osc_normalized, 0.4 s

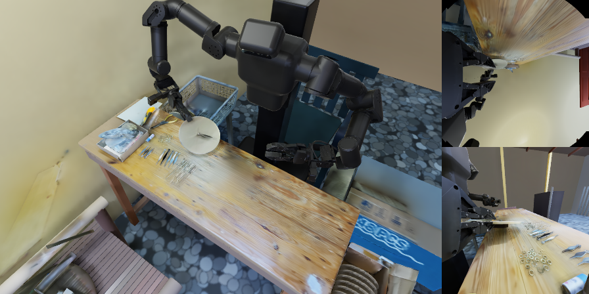R 211 -288 403, 31 89 -33, -11 -31 -94, 7. L 205 144 448, 46 -89 1, -1 0 100, 40. Camera 950 409 1343, -54 -37 -75, -56 83 0

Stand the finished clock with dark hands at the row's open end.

[-0.004, -0.001, 0.008, -0.004, -0.006, -0.004, 1.00, 0.000, 0.000, 0.000, 0.000, 0.000, 0.000, 0.26]
